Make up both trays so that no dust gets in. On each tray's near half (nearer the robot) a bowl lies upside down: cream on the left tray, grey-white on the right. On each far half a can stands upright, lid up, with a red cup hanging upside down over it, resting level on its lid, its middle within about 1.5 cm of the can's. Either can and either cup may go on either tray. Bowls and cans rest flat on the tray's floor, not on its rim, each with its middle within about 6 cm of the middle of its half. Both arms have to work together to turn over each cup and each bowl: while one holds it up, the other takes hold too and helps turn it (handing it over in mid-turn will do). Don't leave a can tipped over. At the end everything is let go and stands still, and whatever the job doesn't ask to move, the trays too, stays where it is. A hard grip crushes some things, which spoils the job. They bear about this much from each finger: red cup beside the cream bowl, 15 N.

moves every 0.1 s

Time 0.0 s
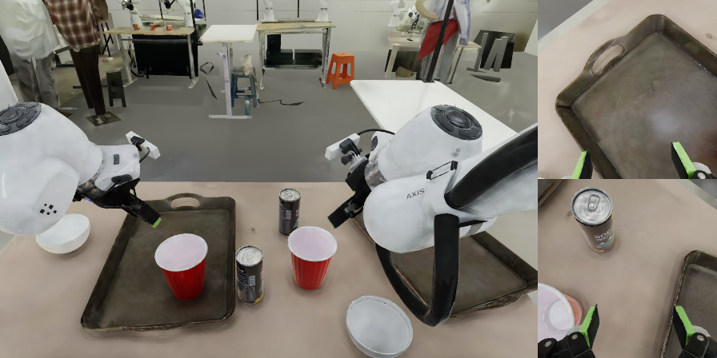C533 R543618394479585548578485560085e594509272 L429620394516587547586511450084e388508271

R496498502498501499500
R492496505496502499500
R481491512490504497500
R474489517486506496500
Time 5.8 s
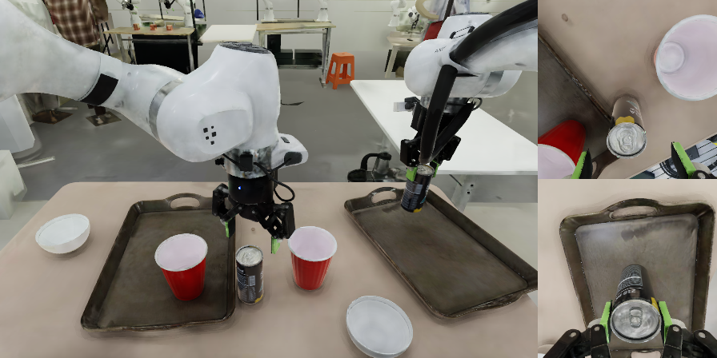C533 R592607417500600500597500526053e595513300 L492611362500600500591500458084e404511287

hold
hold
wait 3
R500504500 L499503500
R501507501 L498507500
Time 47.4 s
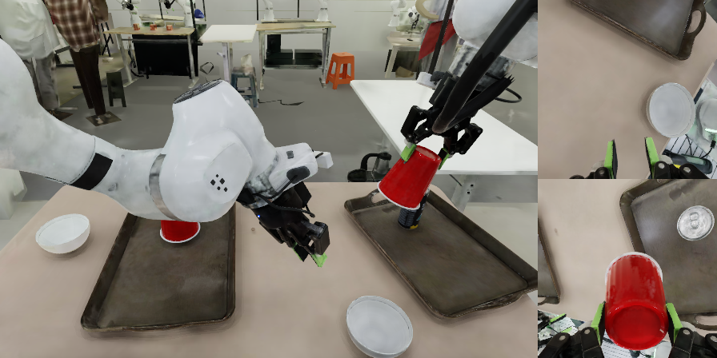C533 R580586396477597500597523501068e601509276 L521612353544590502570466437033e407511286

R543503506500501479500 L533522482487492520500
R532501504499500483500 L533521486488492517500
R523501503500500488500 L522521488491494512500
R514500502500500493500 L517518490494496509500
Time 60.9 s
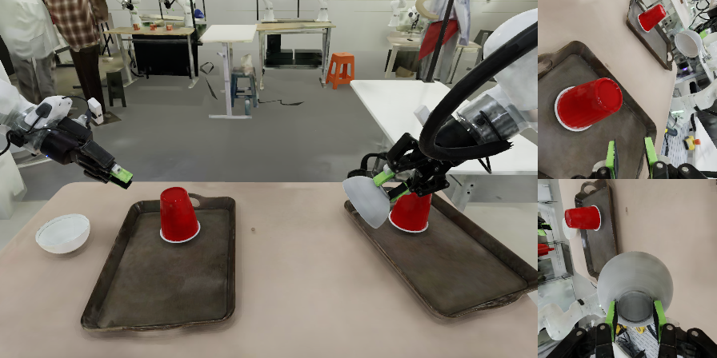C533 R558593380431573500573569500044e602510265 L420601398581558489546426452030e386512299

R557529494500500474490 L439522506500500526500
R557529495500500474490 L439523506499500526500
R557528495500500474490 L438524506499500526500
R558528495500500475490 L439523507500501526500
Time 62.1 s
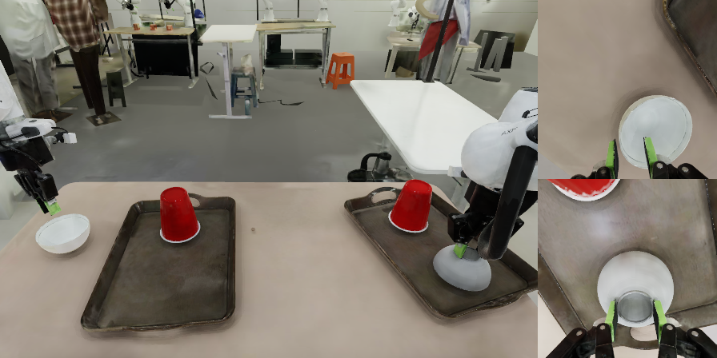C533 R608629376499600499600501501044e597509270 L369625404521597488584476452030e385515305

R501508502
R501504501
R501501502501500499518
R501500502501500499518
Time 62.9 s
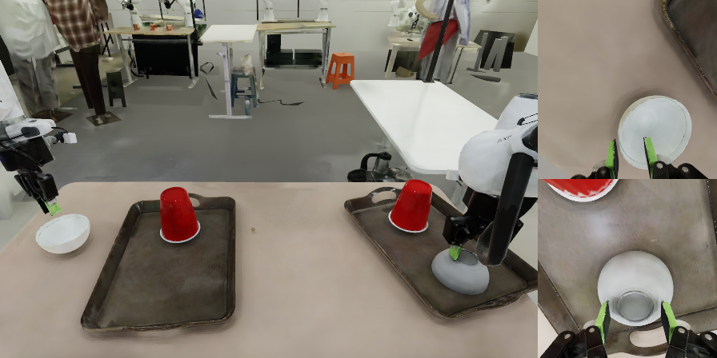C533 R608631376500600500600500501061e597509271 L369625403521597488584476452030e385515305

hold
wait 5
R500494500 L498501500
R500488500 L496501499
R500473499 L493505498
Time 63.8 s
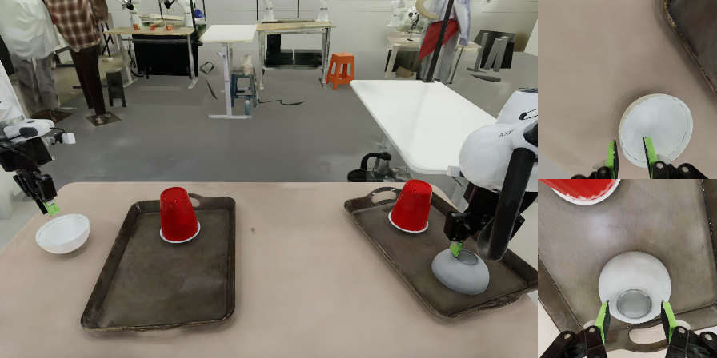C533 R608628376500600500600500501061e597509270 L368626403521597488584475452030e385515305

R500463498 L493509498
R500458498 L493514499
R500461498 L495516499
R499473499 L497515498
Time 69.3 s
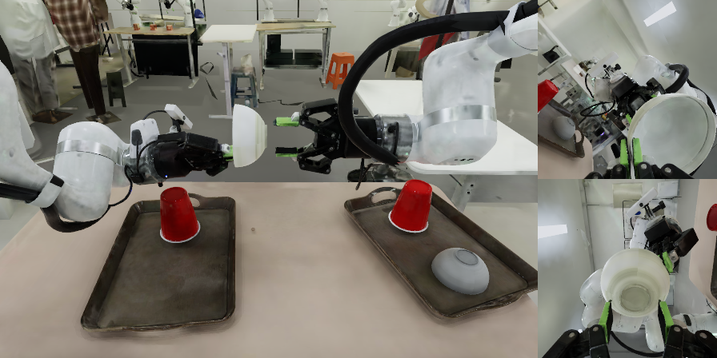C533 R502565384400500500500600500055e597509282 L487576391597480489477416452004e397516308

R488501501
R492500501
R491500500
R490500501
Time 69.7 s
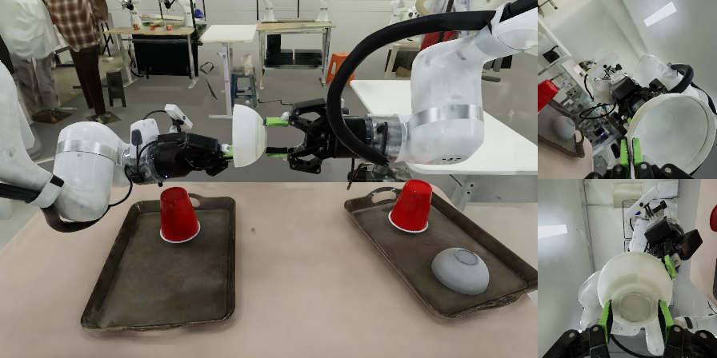C533 R498565384400500500500600500055e596509283 L487576391597480489477416452004e397516308

R490500500
R494500501
R496500500
R496500500 L502500499
R496500500 L502500499
R497500499 L502500499
R497501499 L502500499
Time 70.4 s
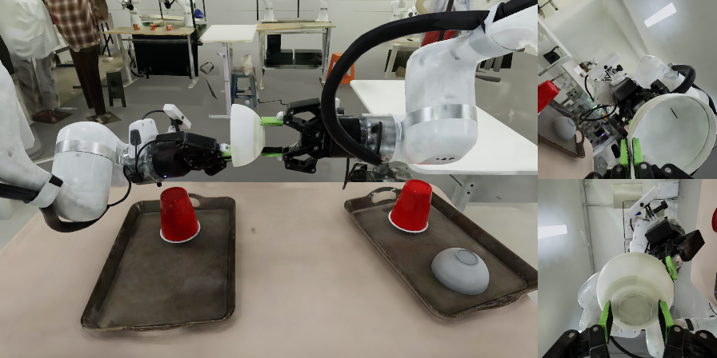C533 R496565385400499500499600500055e595509283 L486576391597480489477416451004e397516308

R497501499500500500473 L502501499
R497501500500500500473 L502500499
R497501499500500500476 L503500498
R496500499500500500484 L506500497
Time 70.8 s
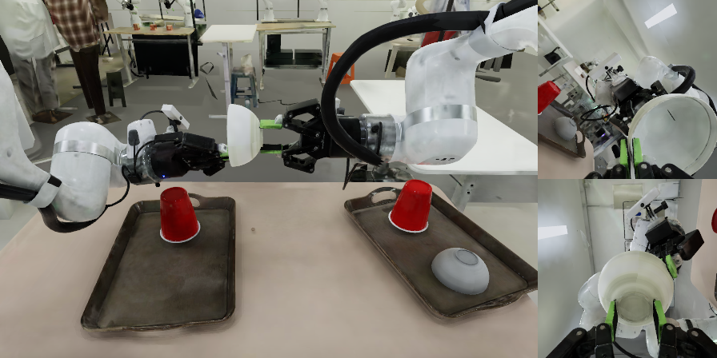C533 R496565385400499500499600500044e595509283 L485576392597480490477416451004e396516308

R496500499500500500485 L506499497
R497500499500500500485 L506499497
R498500499 L506499497
R499500499 L506499497
R500500500 L506499497
L506499497
R501500500 L505499497
R501500499 L505499497
R502499499 L505499497
R502499498 L505499497
R502499499 L505500497
L504500498
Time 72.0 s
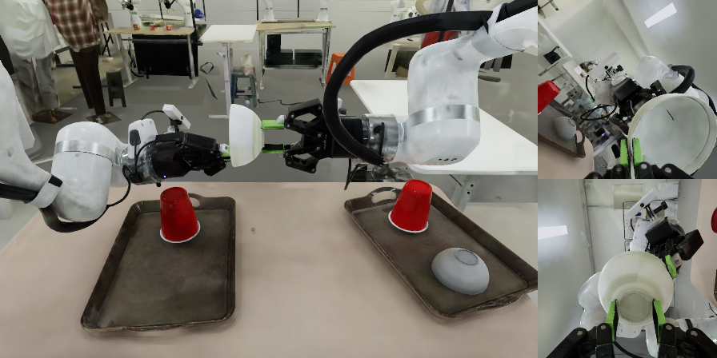C533 R497565385400499501499600500042e596509283 L486576391597480490477416451004e397516308

L504500498
L503500498
L503500498
L504500498
L504500498
L504500498
L504500498
L503500498501501500526
L503500498501501500526
L503500498500501500524
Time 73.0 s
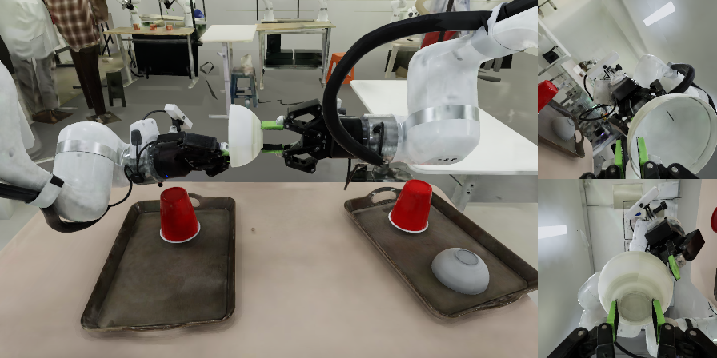C533 R497565384400499500499600500041e596509283 L487576391597480489477416451019e397516308

L499501501500500500515
L499500501500500500506
hold
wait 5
R504500499 L496501500
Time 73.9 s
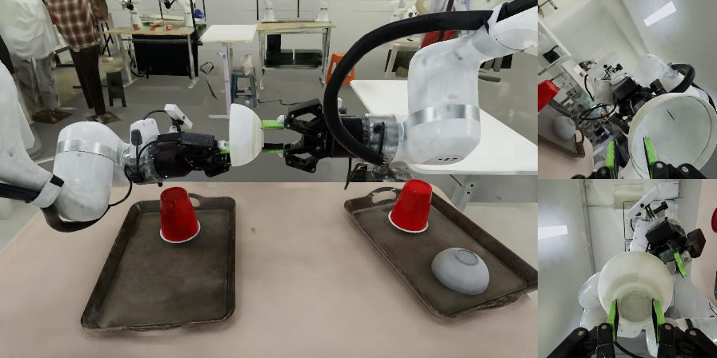C533 R497565385400499500499600500041e596509283 L487576391597480489477416451030e397516308

R507500499 L493502501
R510503498500500498490 L484503501
R510506497500500496490 L478503501
R503512494500500490490 L465501501
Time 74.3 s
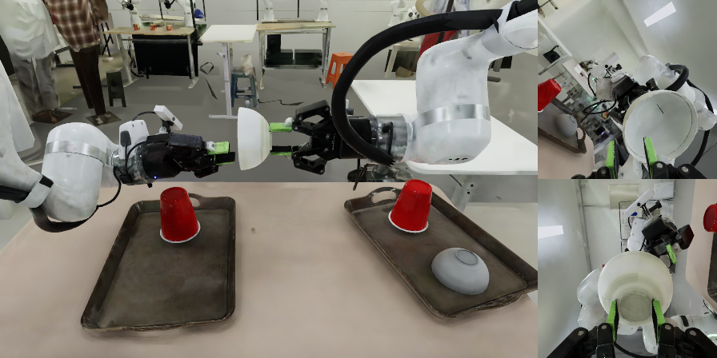C533 R501567384400504500504600500041e597509281 L479577392597480489477416451030e395516308

R496517492500500485490 L457499501
R480522490500500480490 L448495500500500500540
R470526489500500477490 L445493499500500500540
R464530489500500475490 L443491499500500500540
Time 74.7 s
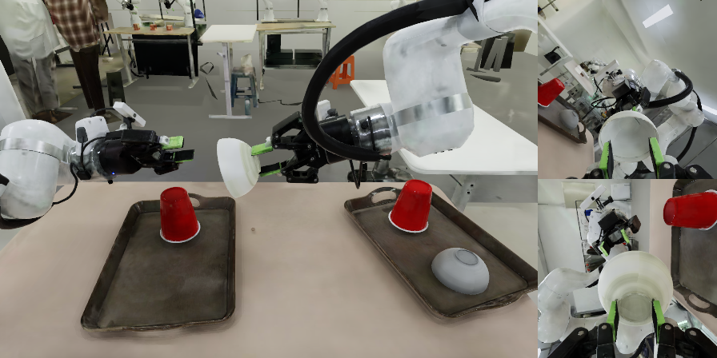C533 R492577379406534500534594500041e596509278 L457575393597480489477416451046e389516307

R465529490500501475490 L441490499500501500540
R467530491500500475490 L441489500500501500534
R466530491500500474490 L441489500500501500525
R466529491500500474490 L442490500500500500516
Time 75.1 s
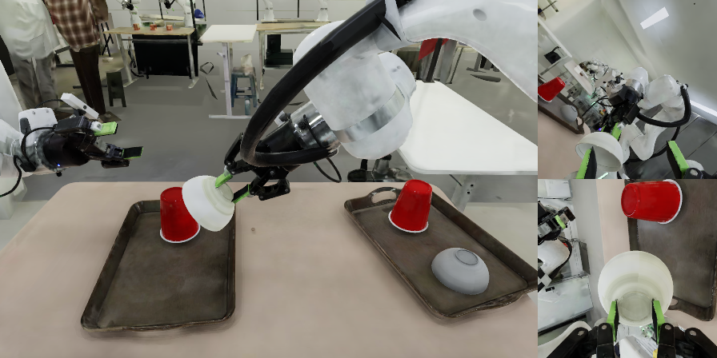C533 R478590374425566499566575501041e589509281 L431571393597480489477416451081e382516307

R466529491500501474490 L442490501500500500507
R467529491500501475490 L442490501
R466529492500500475490 L444490501
R466528492500500475490 L453492501
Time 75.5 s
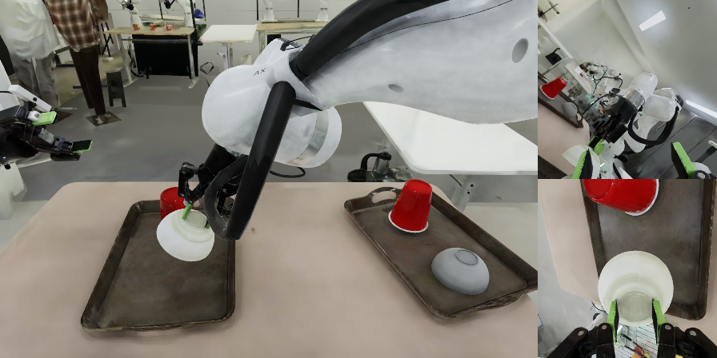C533 R465602368454589499589546500041e577512290 L406567393597480489477416452084e376518310

R466527492500500474490 L462493501
R467527492501500475490 L477496501
R467527492500500476490 L485497501
R473529495500501481490 L494498500
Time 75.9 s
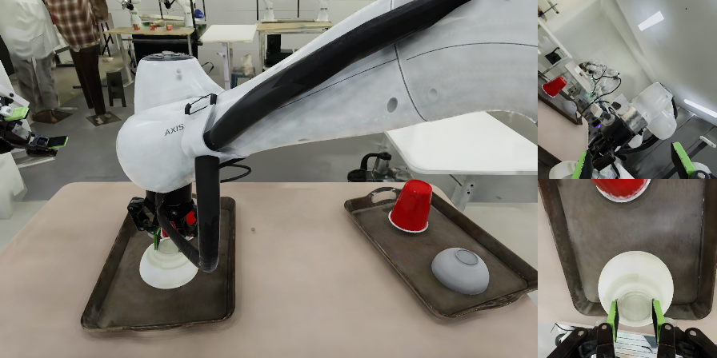C533 R452615363488599499599512501041e561522302 L396565393597480489477416452084e373520313

R478530497500500485490
R488530499501500492490
R492528498501500496490
R497521500
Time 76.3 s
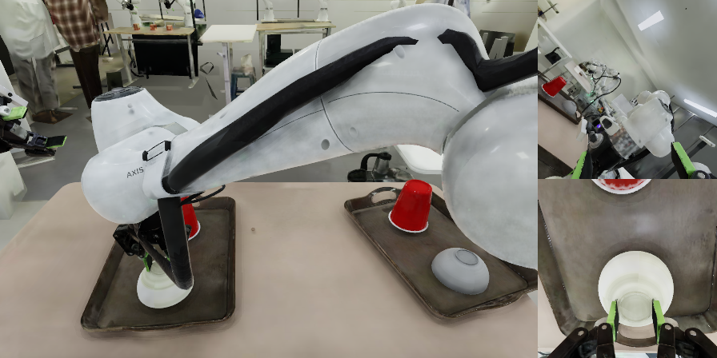C533 R448627363500600500600500500041e550530307 L396565393597480489477416452084e373520313

R498516500
R498509500
R498505499
R498502499500500500540
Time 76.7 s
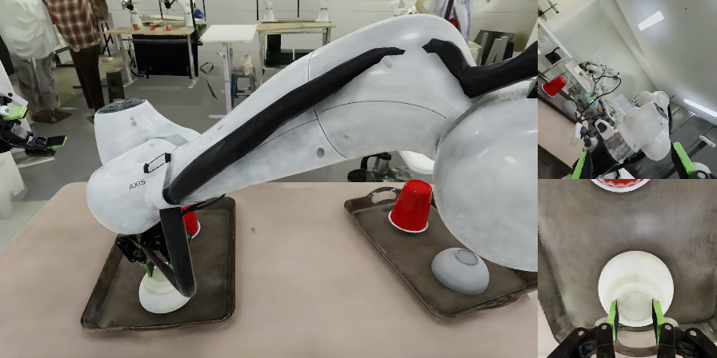C533 R448631363500600500600500500042e550531308 L396565393597480489477416452084e373520313

R498502499500500500540
R498501500500499500540
R498501499500499500532
R498501499500500500523
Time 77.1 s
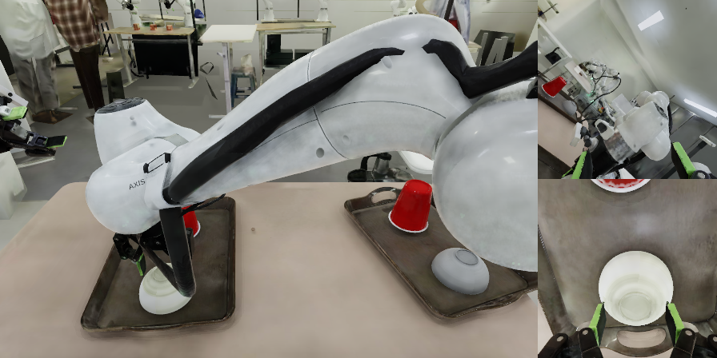C533 R448631363500600500600500500075e549531308 L396565393597480489477416452084e373520313

R498502499500500500514
hold
hold
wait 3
R500494500
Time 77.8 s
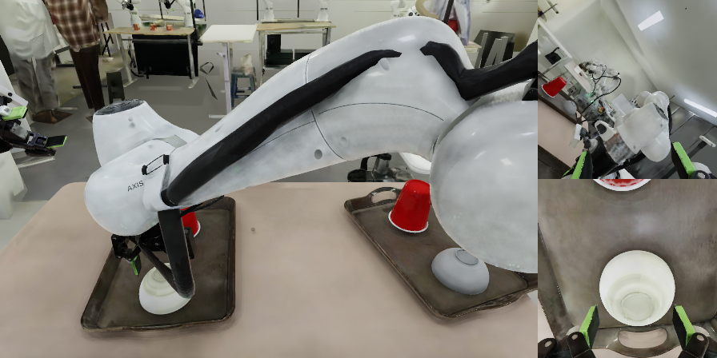C533 R447631363500600500600500500084e549531308 L396565393597480489477416452084e373520313

R500488500
R501473499
R502463498
R501458498
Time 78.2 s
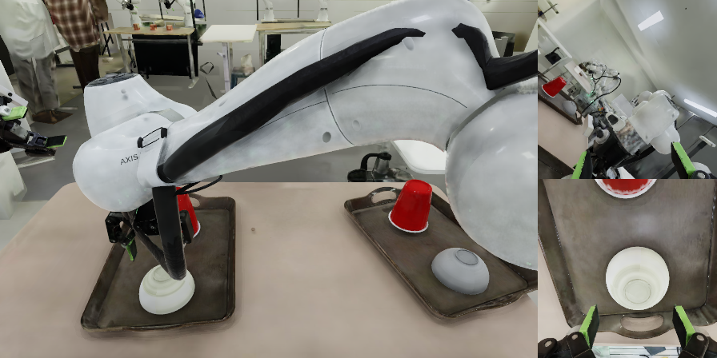C533 R447619363500600501600500500084e551529306 L396565393597480489477416452084e373520313

R501461498
R500473499
R501483498
R501494498
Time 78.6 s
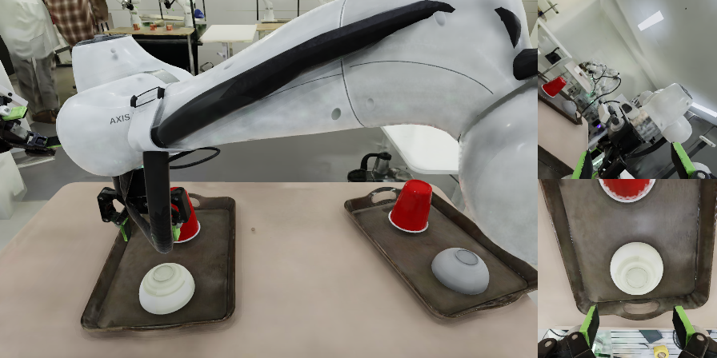C533 R447609363500600500600500500084e552528305 L396565393597480489477416452084e373520313

R501498498
hold
hold
hold
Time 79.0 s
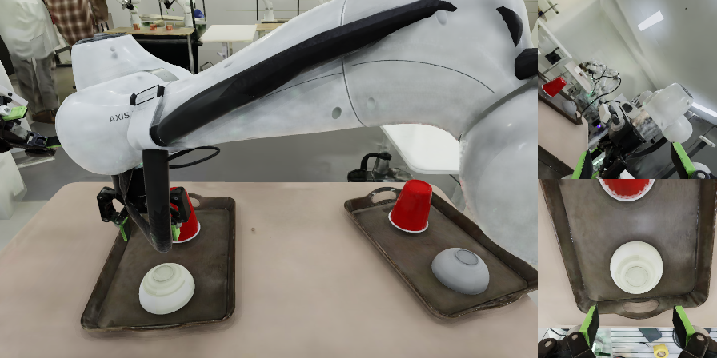C533 R447609363500600500600500500084e552528305 L396565393597480489477416452084e373520313

hold
hold
hold
hold
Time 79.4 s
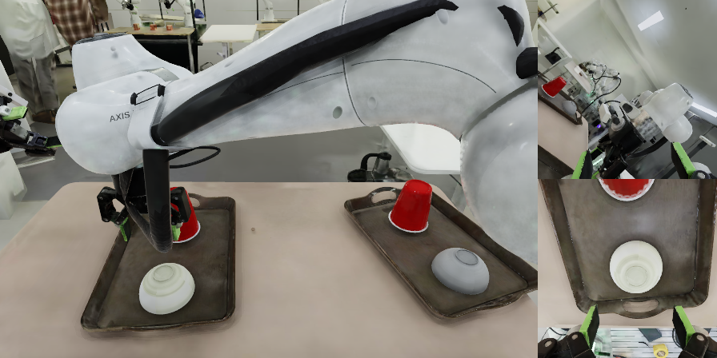C533 R447609363500600500600500500084e552528305 L396565393597480489477416452084e373520313

hold
hold
hold
hold
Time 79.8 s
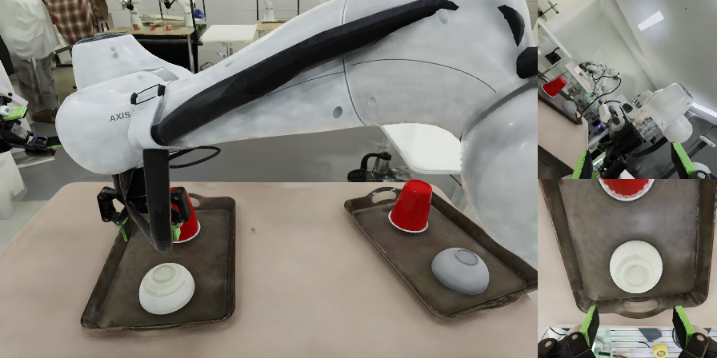C533 R447609363500600500600500500084e552528305 L396565393597480489477416452084e373520313

done
